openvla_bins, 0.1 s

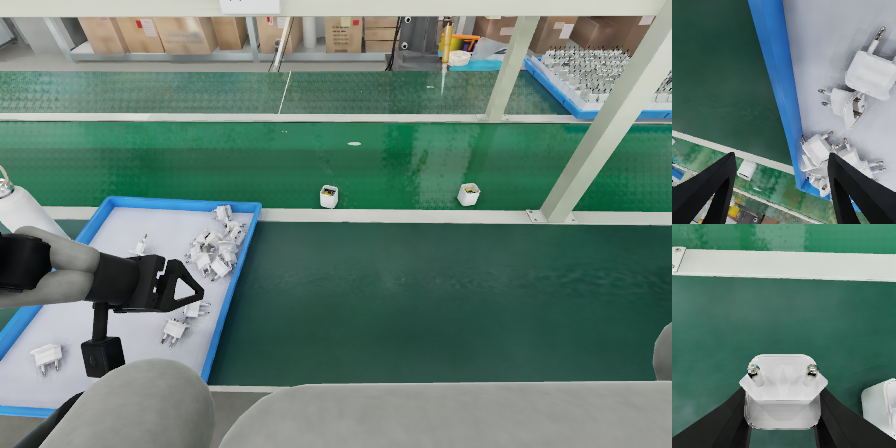R 664 67 611, -3 -15 99, 100 -2 2, 35. L -229 104 492, 42 34 84, -91 12 40, 58. Base. Camera 539, -1 -69 -72

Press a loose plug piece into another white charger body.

129 131 132 129 129 129 0 118 130 126 126 119 147 166 128 128 128
